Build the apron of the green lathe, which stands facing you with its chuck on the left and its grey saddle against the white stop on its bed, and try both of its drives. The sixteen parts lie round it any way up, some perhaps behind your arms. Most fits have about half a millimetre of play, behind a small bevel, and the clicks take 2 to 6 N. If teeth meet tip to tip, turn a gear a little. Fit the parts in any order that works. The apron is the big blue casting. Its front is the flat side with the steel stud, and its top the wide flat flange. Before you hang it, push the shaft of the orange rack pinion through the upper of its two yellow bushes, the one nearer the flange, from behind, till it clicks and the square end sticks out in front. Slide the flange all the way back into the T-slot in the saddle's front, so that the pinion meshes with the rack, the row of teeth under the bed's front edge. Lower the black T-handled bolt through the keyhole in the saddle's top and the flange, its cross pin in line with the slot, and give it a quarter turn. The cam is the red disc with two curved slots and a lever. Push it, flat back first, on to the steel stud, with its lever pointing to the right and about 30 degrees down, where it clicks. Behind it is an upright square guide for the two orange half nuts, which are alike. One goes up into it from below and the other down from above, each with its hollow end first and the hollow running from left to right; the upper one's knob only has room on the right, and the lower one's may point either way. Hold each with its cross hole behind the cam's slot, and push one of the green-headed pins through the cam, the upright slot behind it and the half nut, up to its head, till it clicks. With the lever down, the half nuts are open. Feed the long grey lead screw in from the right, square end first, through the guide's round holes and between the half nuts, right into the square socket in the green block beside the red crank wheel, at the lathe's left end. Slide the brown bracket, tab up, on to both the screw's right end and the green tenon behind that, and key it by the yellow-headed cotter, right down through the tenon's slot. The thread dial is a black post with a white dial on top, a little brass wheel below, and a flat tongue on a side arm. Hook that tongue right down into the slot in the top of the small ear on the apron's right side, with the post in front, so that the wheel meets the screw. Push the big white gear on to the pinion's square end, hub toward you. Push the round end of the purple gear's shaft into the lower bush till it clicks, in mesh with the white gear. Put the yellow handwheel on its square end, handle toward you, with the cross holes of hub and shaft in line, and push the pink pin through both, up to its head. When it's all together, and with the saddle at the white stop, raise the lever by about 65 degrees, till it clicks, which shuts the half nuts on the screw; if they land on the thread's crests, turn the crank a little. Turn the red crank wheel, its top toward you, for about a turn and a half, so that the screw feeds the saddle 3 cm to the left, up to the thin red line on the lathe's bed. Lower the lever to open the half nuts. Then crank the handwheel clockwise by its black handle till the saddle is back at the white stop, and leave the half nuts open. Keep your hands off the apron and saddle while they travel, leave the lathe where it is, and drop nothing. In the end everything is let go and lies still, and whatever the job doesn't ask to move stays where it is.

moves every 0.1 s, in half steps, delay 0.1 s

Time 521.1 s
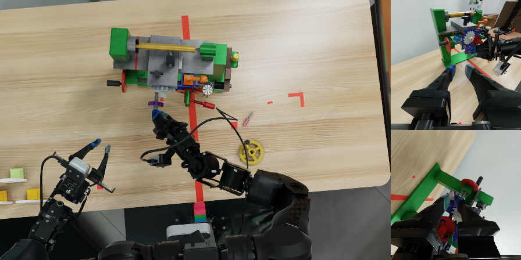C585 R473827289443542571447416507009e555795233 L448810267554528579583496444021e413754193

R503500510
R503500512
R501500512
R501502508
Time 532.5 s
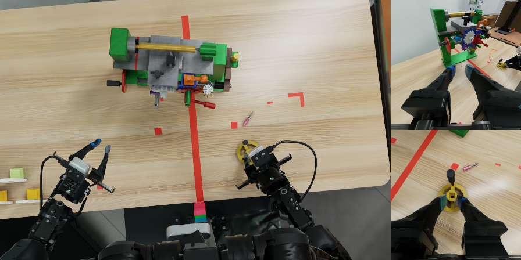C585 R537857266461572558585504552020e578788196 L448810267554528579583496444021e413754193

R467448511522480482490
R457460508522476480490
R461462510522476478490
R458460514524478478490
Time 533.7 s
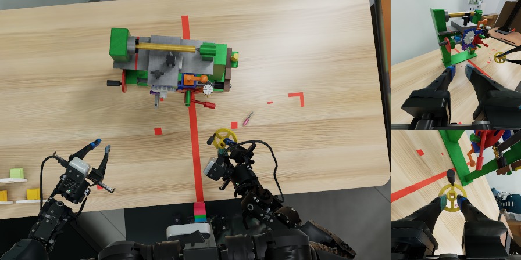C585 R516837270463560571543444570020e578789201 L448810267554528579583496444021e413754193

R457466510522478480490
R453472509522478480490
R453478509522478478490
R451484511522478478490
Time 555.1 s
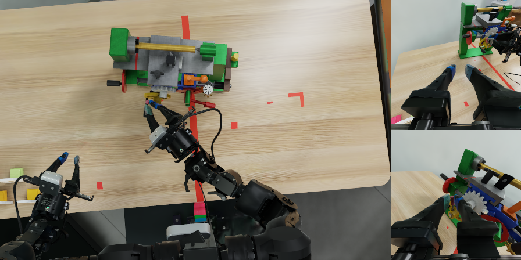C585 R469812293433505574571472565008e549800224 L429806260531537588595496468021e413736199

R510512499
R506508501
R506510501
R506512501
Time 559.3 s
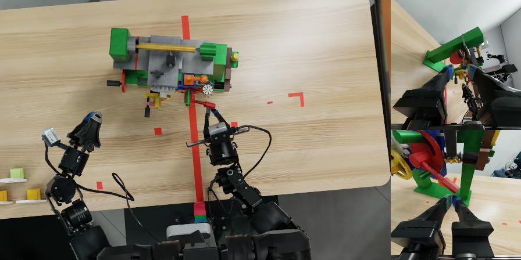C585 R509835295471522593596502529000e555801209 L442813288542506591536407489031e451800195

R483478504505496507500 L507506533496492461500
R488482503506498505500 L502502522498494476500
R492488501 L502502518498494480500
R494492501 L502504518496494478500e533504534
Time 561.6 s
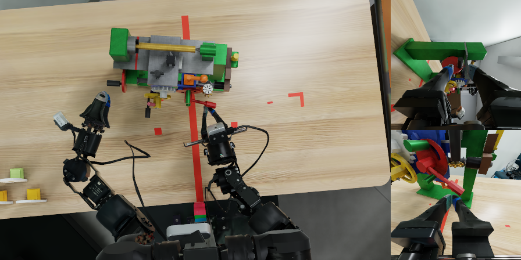C585 R507834295470520593595504530000e554801209 L445815300535495593495400496031e466802213

L504498519
L505500515e508494523
L507500515e512494523
L505494515
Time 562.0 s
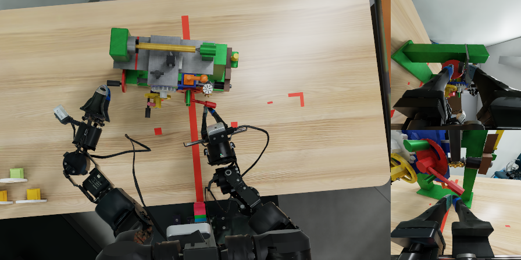C585 R507834295470520593595504530000e554801209 L445815304536495593496400496031e465801217

L505498513
L505500513
L507498513
L505498509502500502469
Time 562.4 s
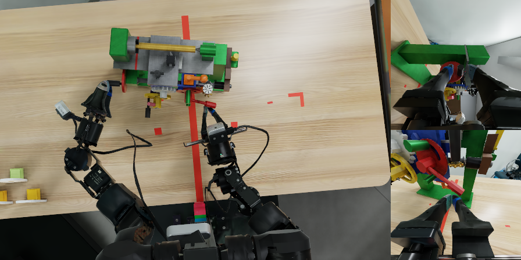C585 R507833295470520593595504530000e554801209 L446815306536495593495400496031e466800219

L502500502502500502469
L504500500500500500482
L504500500500500500486
L504500500500500500486
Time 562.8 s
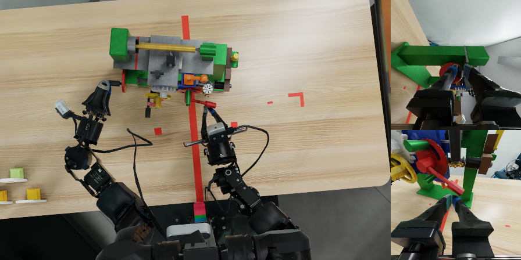C585 R507833295470520593595504530000e554801209 L446815307535494594496400495014e466800219

L504500500500502500486
L504500500
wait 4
L499506494
L497512488
L499512488
L499514488
L499518488
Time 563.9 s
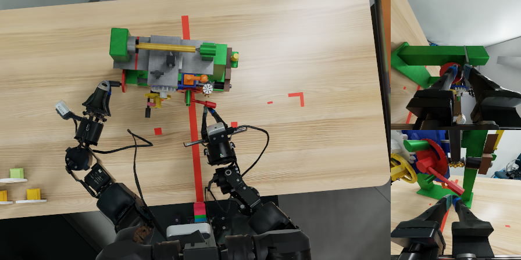C585 R507833295470520593595504530000e554801209 L446815306535493593496400494014e466800219

L499522488
L499528490
L499530494
L500530498496498500490e501496512
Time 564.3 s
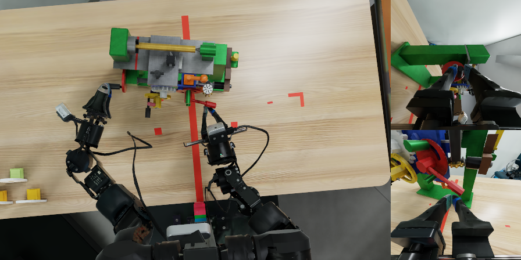C585 R507833295470520593595504530000e554801209 L446818304536491593496400492014e465800219

L502528504e501494514
L503514508502500500490
L499508506
L501508508
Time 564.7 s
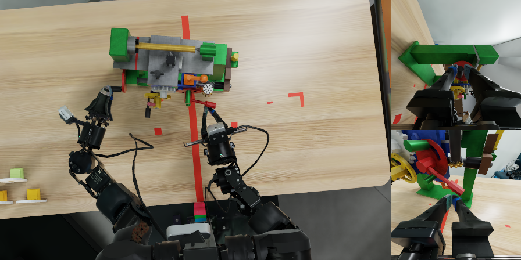C585 R507833295470520593595504530000e554801209 L446823304534494594496400495014e464800220

L501510510
L501506508
L501504508
L503506510
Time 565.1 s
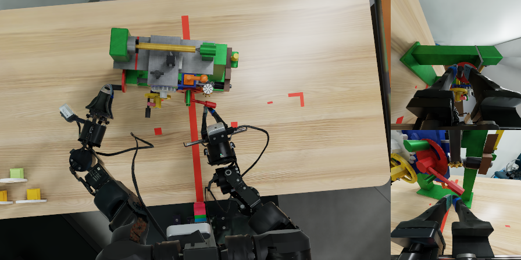C585 R507833295470520593595504530000e554801209 L446825306535494594496400495014e462799222

L503504510
L503504510
L501504512
L501504512
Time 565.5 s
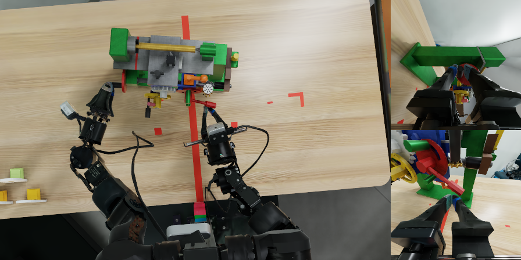C585 R507833295470520593595504530000e554801209 L446826308534494594496400495014e460798224

L501500506
hold
hold
hold
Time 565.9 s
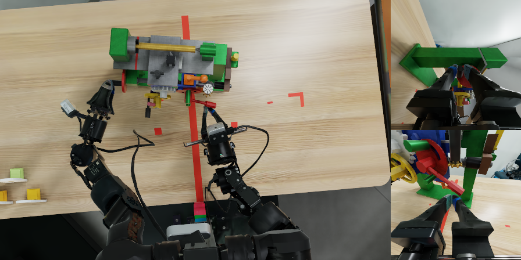C585 R507833295470520593595504530000e555801209 L446827309534494594496400495014e459798225

R504496498
R506490497498498500500
R506492497
R510492497
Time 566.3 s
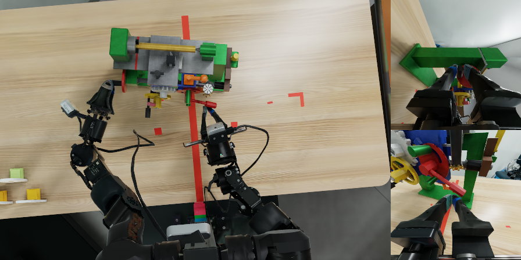C585 R507832295469520593595504531000e555801208 L446827309535494594496400495014e459798225

R510494497
R512494497
R514494497
R516492500
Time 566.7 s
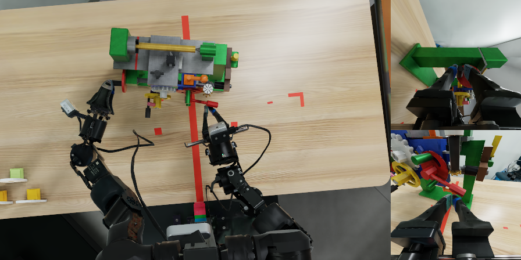C585 R507829295468520593595504532000e557801208 L446827309535494594496400495014e459798225

R516492500
R516494500
R516494498
R516494500
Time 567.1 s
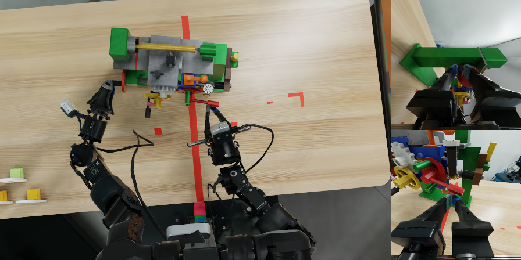C585 R509827295468519593595504532000e559800208 L446827309535494594496400495014e459798225

R514494499
R514492499
R512494499
R512492499
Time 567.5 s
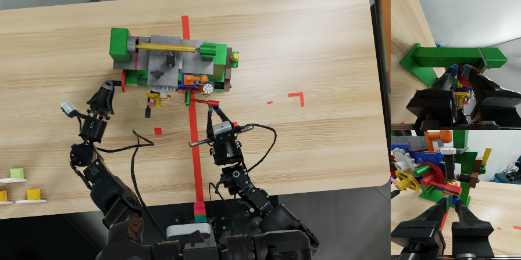C585 R510825295468519593595504532000e561800207 L446827309535494594496400495014e459798225

R512492497
R512492497
R510492499
R508492499e501500488
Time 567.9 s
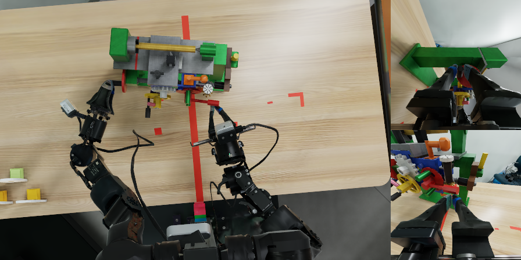C585 R511822295468520593595504532000e562799206 L446827309535494594496400495014e459798225

R508492499e499500488
R506492497
R502490498
R504490498
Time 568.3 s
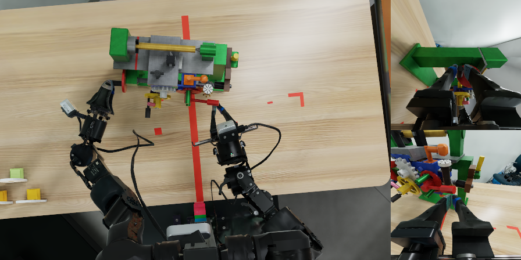C585 R512820295469520593595504531000e562799205 L446827309535494594496400495014e459798225

R504490498
R506488499
R504490498
R504490498
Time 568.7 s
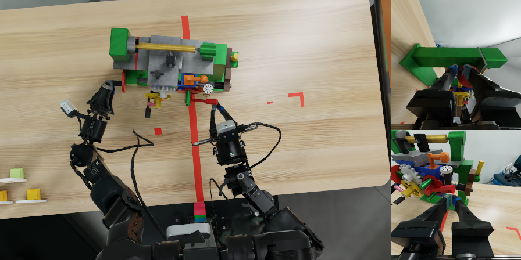C585 R511818295469520593595505531000e563799205 L446827309535494594496400495014e459798225

R502490498
R502490498
R502490498
R500490500500498498500e495502491
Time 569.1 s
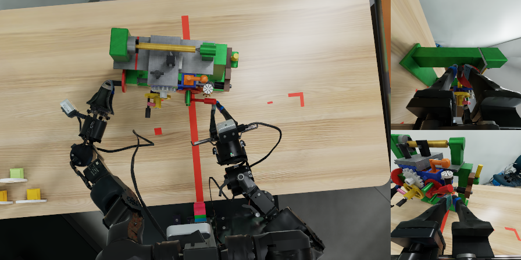C585 R511815295469520593595505531000e563799205 L446827309535494594496400495014e459798225

R498490500e493502491
R498492498
R496490498
R496490498
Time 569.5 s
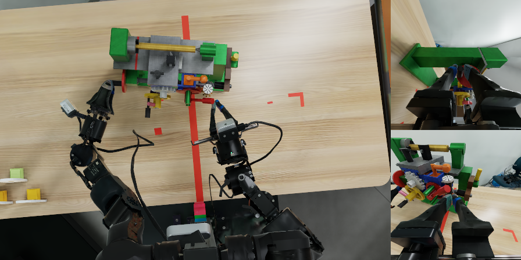C585 R511813295468520593595503532000e563799205 L446827309535494594496400495014e459798225

R498496498
R498498498
hold
hold
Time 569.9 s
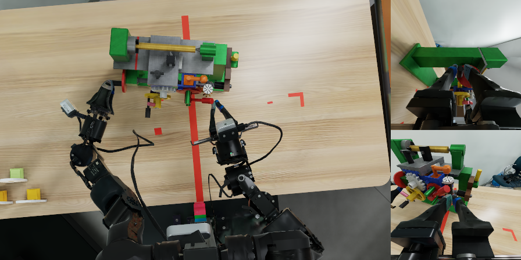C585 R511812295469520593595504531000e563799204 L446827309535494594496400495014e459798225

R507504491
R511508487
R513508487
R513510487
R512508485
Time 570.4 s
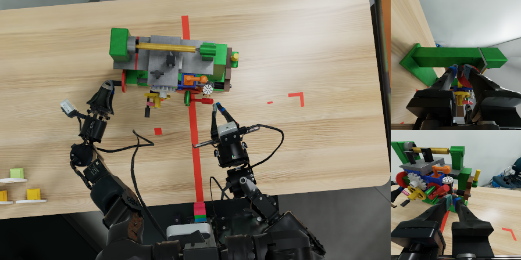C585 R512812293468519593595504532000e564798202 L446827309535494594496400495014e459798225

R510506485
R510504485
R512504485e498496480
R509506489e496498481
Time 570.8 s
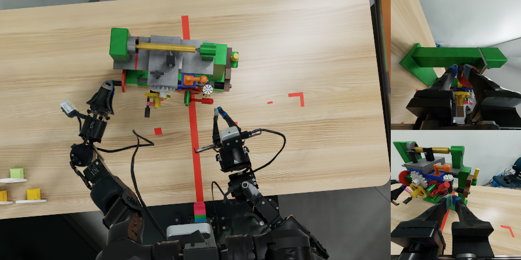C585 R514812290468519593595503532000e565797200 L446827309535494594496400495014e459798225

R507508495
R502506498
R502506500
R502506500
R502506500
R502506500
R500504500
L501502508
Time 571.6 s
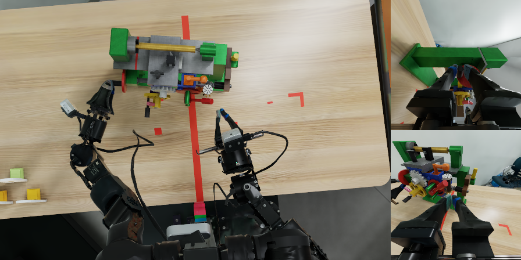C585 R514812290468519593595503532000e565797199 L446827309535494594496400495014e458797225

L502504516
L503502514
L503500514
L502498516
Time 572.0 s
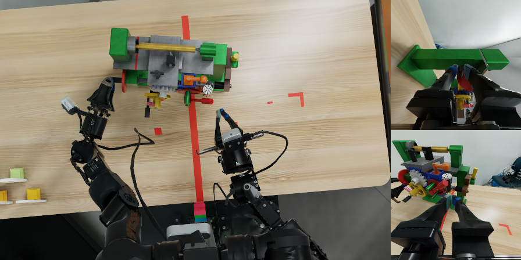C585 R514812290468519593595503532000e565797199 L446827311535494594496400495014e457796227

L503498512
L503496512
L503494514
L503496512
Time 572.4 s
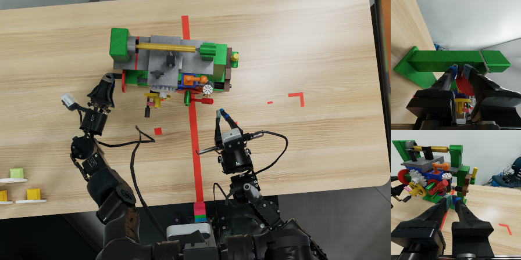C585 R514812290468519593595503532000e565797199 L447826314535494594496400495014e456795229

L503494510
L503492510
L503494508
L503492508
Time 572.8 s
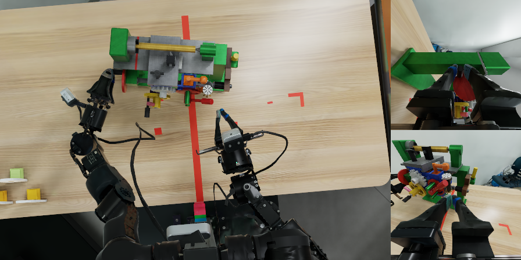C585 R514812290468519593595503532000e565797199 L447824316535493593496400494014e455794230

L503492506
L503486506
L504486504498500498490
L502488504
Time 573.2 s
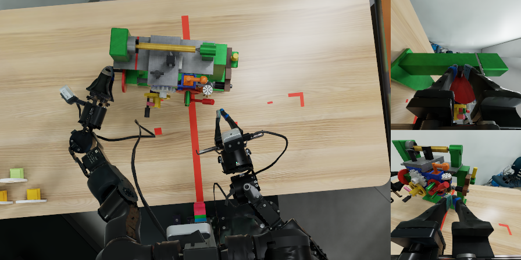C585 R514812290468519593595503532000e565797199 L447822317535494593496400495014e457794230

L502486500
L502480500
L502486498
L502488496
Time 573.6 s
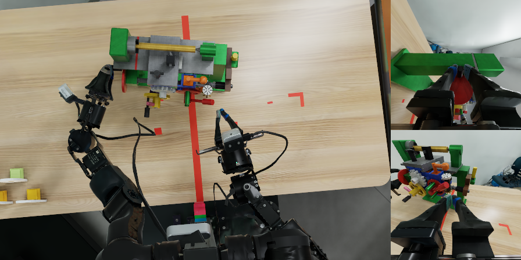C585 R514812290468519593595503532000e565797199 L447819317535495593496400496014e460795229

L503484494
L503488494
L503490490
L503488488
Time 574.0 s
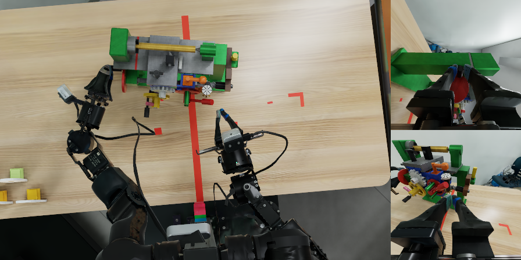C585 R514812290468519593595503532000e565797199 L447817316535495593496400496014e462796228

L503492490
L501494488
L502492484
L503494488
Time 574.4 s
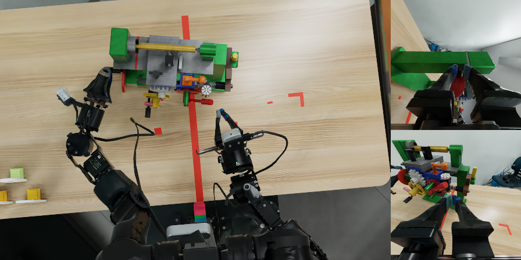C585 R514812290468519593595503532000e565797199 L447815314535494593496400495014e463797226

L503496486
L502498482
L501496486
L501500486
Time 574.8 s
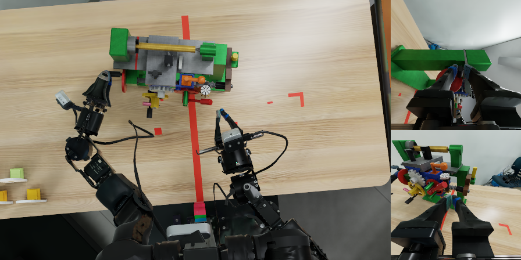C585 R514812290468519593595503532000e565797199 L446814312535494594496400495014e465798224

L502504480
L502500484
L501502486
L502506482
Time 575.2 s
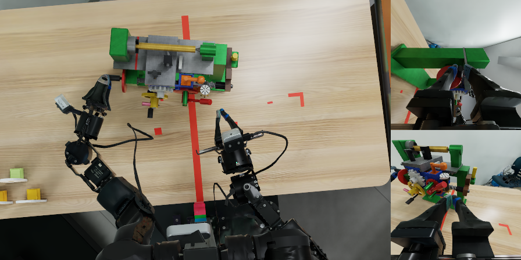C585 R514812290468519593595503532000e565797199 L446813309535494594496400495014e466799223

L501504486
L501508486
L502512484
L501510486
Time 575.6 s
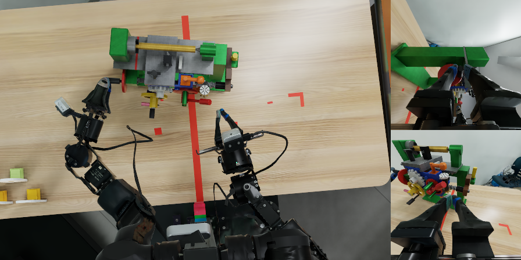C585 R514812290468519593595503532000e565797199 L446814307535493593496400494014e466800221

L501514486
L501520486
L501520486
L501524488
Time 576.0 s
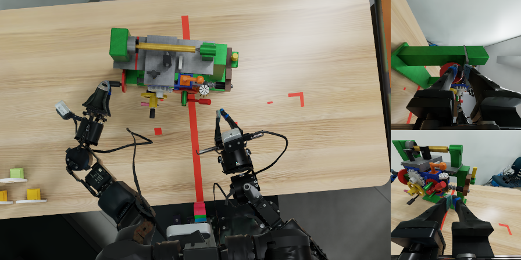C585 R514812290468519593595503532000e565797199 L446815306535491593496400492014e466800220

L501530488
L501528488494500499490
L501532492492500499490
L501536494492500501490
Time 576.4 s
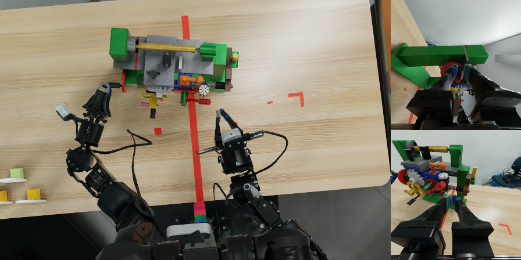C585 R514812290468519593595503532000e565797199 L446816305535489593496401490014e466800220

L506544497490502501490
L504546502488502499490
L500500500500500500490
L500500500500500500490
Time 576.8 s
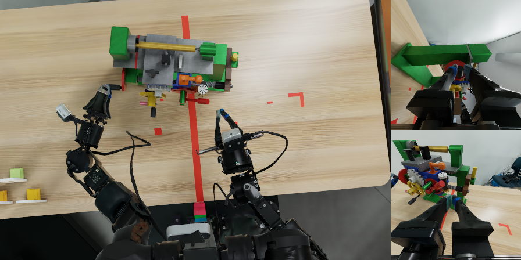C585 R514812290468519593595503532000e565797199 L446819305536490593497401490014e464800221

L498496500
L500512498
L500508500
L500506500
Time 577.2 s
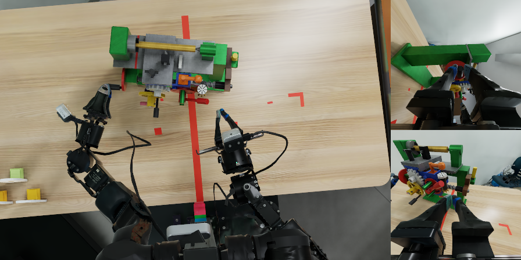C585 R514812290468519593595503532000e565797199 L446818305535488593497401489014e464800221

L500506500
L500506500
L500504500
hold
